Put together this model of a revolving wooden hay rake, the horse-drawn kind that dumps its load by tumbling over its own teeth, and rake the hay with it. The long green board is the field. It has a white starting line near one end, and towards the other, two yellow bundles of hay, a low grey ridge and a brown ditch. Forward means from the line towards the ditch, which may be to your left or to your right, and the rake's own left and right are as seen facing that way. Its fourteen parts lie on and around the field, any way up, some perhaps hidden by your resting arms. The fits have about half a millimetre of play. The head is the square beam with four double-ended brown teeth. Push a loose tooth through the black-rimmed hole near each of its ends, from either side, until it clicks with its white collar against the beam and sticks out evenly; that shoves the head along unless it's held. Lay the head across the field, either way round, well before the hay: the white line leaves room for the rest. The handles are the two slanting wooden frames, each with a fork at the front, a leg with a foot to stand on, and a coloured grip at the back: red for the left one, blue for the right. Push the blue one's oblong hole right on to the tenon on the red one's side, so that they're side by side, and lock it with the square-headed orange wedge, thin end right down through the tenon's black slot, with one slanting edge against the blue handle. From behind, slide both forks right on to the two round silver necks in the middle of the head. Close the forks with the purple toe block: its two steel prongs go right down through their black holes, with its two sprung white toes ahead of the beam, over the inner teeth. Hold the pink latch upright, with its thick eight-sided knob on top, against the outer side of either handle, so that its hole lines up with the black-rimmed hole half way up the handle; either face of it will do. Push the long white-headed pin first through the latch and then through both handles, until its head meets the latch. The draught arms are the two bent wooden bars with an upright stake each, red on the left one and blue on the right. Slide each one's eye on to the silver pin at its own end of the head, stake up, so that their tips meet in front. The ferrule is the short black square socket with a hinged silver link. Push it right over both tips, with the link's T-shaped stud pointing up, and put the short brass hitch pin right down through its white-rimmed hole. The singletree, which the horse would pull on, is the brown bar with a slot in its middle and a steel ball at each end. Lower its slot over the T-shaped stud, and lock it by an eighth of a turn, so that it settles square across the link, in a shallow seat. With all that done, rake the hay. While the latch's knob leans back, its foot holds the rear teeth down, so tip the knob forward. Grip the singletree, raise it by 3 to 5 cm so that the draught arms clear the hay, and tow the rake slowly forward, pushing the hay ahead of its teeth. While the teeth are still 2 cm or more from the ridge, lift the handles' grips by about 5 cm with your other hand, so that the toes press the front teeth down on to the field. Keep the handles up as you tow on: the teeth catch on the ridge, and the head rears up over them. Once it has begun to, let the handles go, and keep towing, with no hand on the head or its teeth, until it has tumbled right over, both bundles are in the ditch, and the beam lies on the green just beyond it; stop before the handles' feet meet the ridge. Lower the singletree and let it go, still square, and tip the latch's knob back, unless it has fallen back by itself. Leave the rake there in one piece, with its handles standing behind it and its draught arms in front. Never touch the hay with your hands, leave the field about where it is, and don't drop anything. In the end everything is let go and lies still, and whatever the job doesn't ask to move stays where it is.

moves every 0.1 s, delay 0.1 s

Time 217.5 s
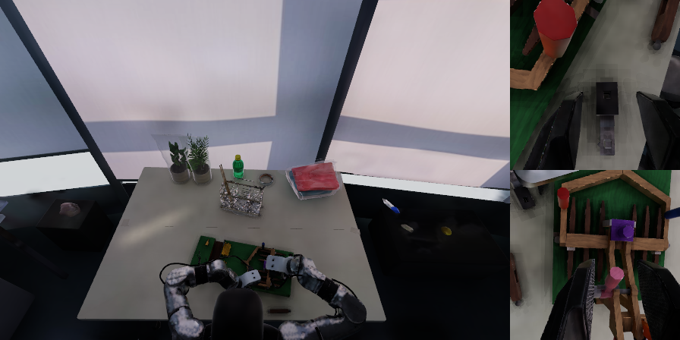C547 R525735342458585531512471595030e572690294 L505762322554584491532470410041e441712318

R487506533517486506500 L506515498
R489503532519485506500 L501508500
R492501526519486506500 L498504499500500501460
R492499522519485506500 L498503498499500501460
R495496516520486506500 L499503498499500500474
